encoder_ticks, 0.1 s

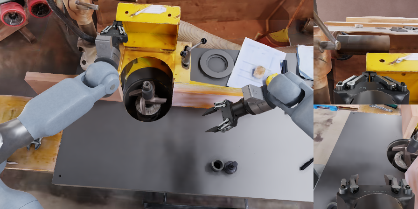R joints -128 -40 86 88 60 -5 -61, 471 -108 182, -10 64 -77, 99 16 0, 60. L joints 141 44 -103 -87 -105 -1 -38, 798 226 323, 97 -2 -23, -2 -100 0, 4. Camera 133 45 1064, 41 3 -91, 7 -100 0
587,1597,3030,3054,2727,1993,1351,60,3650,2552,877,1056,859,2036,1612,4

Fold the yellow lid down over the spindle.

587,1597,3030,3054,2727,1993,1351,60,3693,2511,904,978,972,1892,1565,0
